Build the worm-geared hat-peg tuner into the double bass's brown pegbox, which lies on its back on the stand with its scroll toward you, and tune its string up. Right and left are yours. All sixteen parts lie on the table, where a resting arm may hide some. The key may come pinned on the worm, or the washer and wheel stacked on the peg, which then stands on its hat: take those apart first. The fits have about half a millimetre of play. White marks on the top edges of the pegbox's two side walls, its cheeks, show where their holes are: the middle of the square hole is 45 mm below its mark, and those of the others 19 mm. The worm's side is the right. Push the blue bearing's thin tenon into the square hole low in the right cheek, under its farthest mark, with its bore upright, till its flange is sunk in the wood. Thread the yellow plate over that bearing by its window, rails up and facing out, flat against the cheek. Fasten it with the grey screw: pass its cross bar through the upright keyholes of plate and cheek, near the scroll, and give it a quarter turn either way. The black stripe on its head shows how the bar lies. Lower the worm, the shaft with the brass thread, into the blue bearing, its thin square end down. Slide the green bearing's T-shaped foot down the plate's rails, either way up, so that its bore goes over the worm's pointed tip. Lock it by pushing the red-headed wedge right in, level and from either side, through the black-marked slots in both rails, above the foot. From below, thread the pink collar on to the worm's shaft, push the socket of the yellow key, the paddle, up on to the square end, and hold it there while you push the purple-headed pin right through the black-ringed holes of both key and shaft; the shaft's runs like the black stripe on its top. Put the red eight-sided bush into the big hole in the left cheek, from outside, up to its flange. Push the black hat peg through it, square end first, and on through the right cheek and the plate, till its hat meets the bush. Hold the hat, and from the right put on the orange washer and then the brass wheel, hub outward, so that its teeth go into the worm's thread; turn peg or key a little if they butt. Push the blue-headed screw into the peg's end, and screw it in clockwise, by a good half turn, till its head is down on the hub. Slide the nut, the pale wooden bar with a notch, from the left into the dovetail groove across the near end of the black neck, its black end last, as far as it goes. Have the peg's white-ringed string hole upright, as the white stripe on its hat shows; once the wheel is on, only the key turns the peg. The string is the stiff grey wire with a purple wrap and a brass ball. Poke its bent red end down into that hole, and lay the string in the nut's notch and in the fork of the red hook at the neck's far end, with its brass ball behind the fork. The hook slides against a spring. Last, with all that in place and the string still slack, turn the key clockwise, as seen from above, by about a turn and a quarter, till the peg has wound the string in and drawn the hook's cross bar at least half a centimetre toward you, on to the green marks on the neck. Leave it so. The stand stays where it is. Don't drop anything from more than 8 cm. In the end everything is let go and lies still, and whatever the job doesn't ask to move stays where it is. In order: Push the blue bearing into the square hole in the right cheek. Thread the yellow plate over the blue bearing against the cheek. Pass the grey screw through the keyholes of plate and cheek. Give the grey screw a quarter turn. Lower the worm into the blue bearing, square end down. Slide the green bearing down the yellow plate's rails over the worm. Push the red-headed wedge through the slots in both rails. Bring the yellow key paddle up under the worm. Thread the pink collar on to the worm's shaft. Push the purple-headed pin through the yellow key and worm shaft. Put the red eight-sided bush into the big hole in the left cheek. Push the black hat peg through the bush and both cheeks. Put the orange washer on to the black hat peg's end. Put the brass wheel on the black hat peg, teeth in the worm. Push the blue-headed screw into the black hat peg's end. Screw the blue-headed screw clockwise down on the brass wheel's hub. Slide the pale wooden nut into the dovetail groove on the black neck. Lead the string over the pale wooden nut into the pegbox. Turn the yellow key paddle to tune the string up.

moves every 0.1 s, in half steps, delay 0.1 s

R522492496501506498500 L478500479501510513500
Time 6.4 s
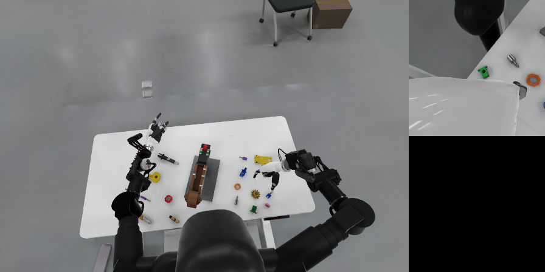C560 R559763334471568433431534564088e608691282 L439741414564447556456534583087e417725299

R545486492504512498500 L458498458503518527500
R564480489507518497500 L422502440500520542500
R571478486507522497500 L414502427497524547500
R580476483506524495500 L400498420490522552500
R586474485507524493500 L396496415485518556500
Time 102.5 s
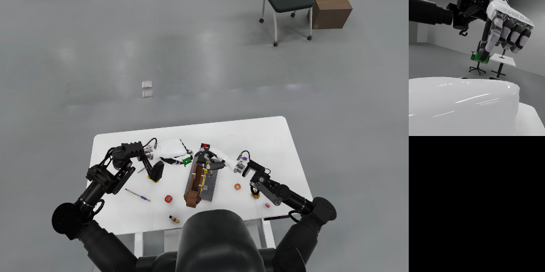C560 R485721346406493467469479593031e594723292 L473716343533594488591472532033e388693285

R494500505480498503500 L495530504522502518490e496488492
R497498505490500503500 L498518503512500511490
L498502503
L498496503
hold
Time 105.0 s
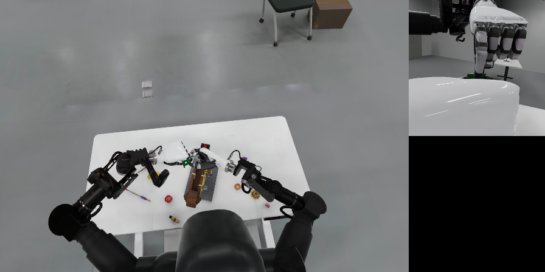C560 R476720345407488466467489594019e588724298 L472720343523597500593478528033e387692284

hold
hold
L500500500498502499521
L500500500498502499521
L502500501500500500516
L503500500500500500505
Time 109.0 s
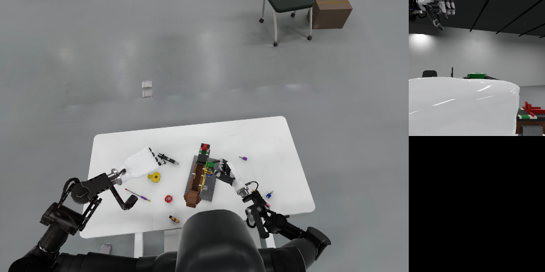C560 R500736346409463519521499598019e593744269 L449696328515594531593475528046e375683252

hold
hold
hold
hold
hold
hold
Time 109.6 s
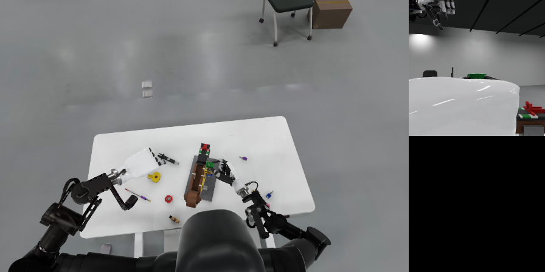C560 R500736346409463519521500598019e593744269 L449695328515594531593475529046e375683252

R501502498498502496490
R501504498499502492490
R501506498500502493490
R503510500e486520478
R502506501e485522477
R498512496
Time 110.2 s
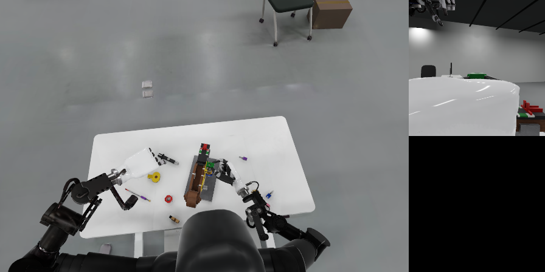C560 R501736346408467520522497598019e592745268 L449695329515594531593475529046e375683252

R500506500
R502504501
R502504501
R502504501
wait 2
R502508501
R502514501
R500514500
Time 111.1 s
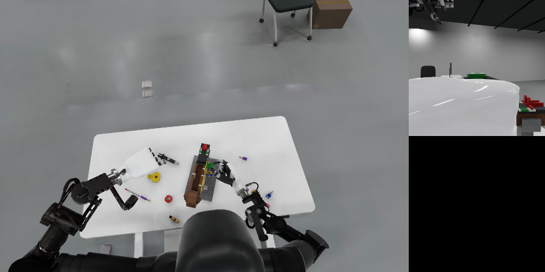C560 R501738346408467521522500597019e591746266 L449695329515594531593475529046e375683252

R498512499e483518476
R498506499e483518478
R498508496
hold
hold
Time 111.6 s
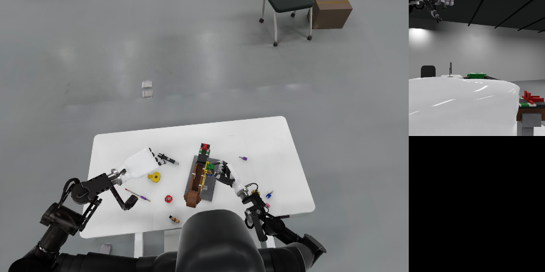C560 R501740346408467521522500597019e589749263 L449695329515594531593475529046e375683252

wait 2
R498506499
R498512499
R498516499
R500514500
R500508500e489512485
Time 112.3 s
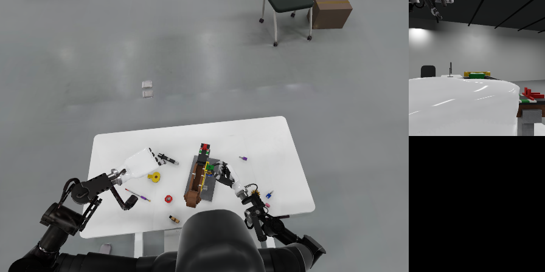C560 R501742346408467521522500597019e589749262 L449695329515594531593475529046e375683252

Re488510486
R497504498
hold
hold
hold
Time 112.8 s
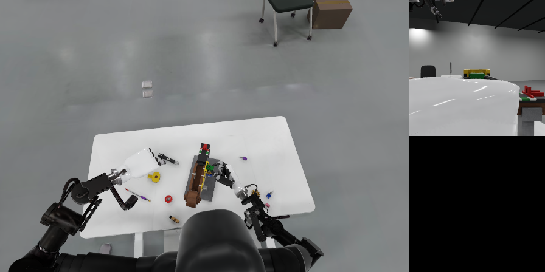C560 R500743346408467521522500597019e587751260 L449695329515594531593475529046e375683252

R500504500
R500508500
R500506500
hold
hold
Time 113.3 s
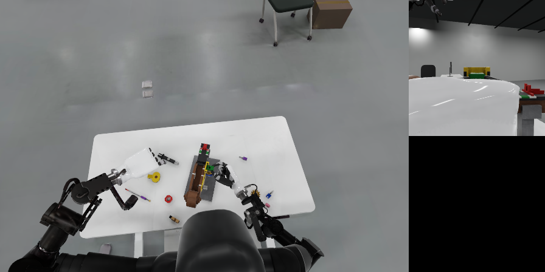C560 R500744346408467521522500597019e587751260 L449695329515594531593475529046e375683252

hold
R500500500501500498521
R500500500501500498521
R500500500500500500513
R500500500500500500505
hold
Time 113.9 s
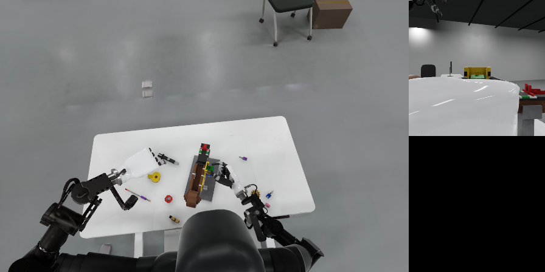C560 R500744346408467521522499598031e587751260 L449695329515594531593475529046e375683252

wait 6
R508502499 L493522510489500485500
R515506496 L485542518478500472500
R520508497 L470566528465494463500
R520510497 L467576533460492457500
R520508497 L462588537453484459500
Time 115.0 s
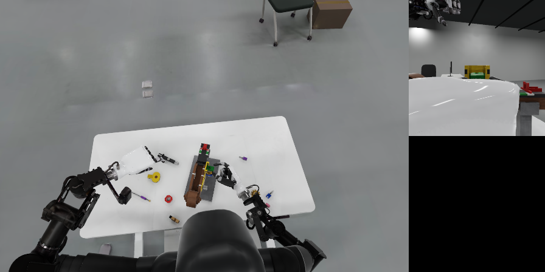C560 R503745345408467521522499598031e588750258 L447702332532593519587463534046e375685251

R521510495 L463594538449478461500
R523506499e508496481 L465592539448470466495
R527502504e509494484 L464594541446464472495
R527502504498502499500 L464594541448460483495
R529502504 L465596539449456493500
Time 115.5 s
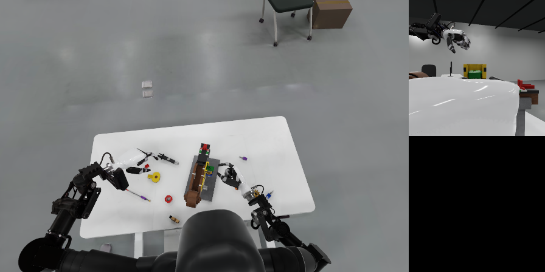C560 R509746345408467521522499597031e591748255 L436726343563577490557463574045e375691258

R528500502500502497500 L468592539453454501495
R527500504 L468590539454452507500
R525496506 L471588538458450514500
R524494507500502497500 L471586541462452522500
R526494508 L474584540469452530493
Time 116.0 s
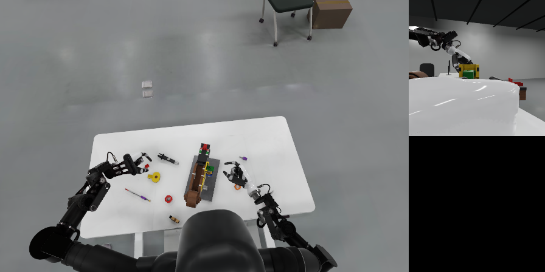C560 R515745347408468522524499597031e595745253 L426751353563576488515503599039e377695266

R524492507501502498500 L474584543476452534493
R524494507 L480584542482452536495
R526494508500502497500 L479588544486452541500
R523496509 L475580549495456545500
R520496507500502497500 L460580560504452554500e678446636
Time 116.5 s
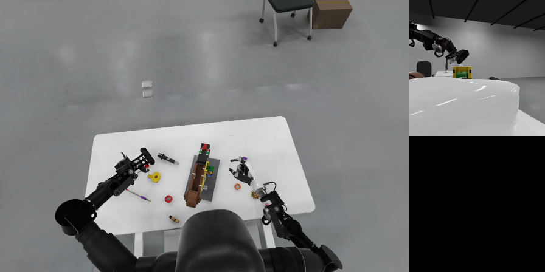C560 R522743349408470524526498597031e598742253 L419775362543590494467521592030e391695287

R520496507 L459574562511456554500e688496615
R520496507500502500500 L469564564517466552500e683546585
R520496507 L494558550516480536500
R520496507500502497500 L499560533513484526500
R512498504 L498538513507490515500
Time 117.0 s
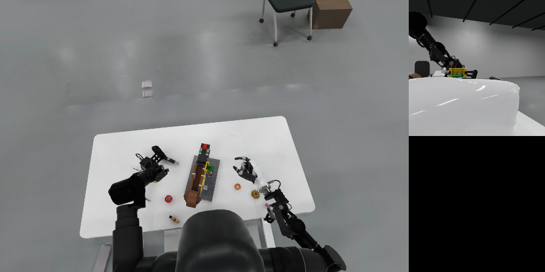C560 R527741351408471525527498596031e599740253 L409793374506599512433495574030e426698308

R504500501 L511512508
L502498504
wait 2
L500498503
hold
L500514503
L499528504
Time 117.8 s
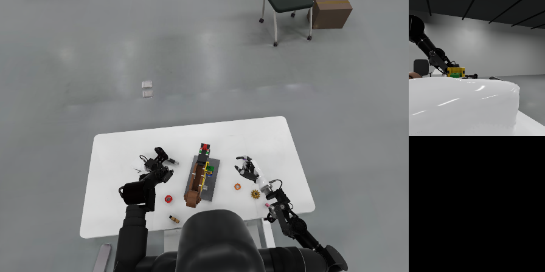C560 R528741351408472526528498596032e600740253 L409797375501599514431490572030e433705308

L502538501
L503536500
L503528500
L503522500
L502512501
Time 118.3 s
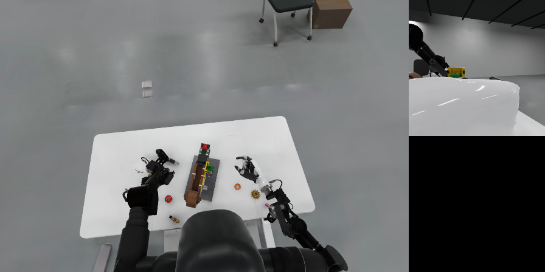C560 R528741351408472526528498596032e600740253 L409804376501599514431491572030e434713307

L501506498
L500502500500500500472
L500500500500500500472e510498500
L500502500500502500491e510498500
L505500503500504500491
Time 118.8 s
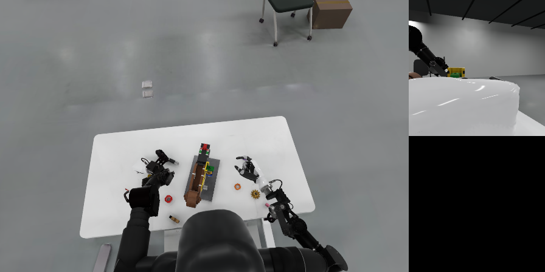C560 R528741351408472526528498596032e600740253 L409805376501599514431490572013e435715306

L502500501500500500491
hold
hold
hold
hold
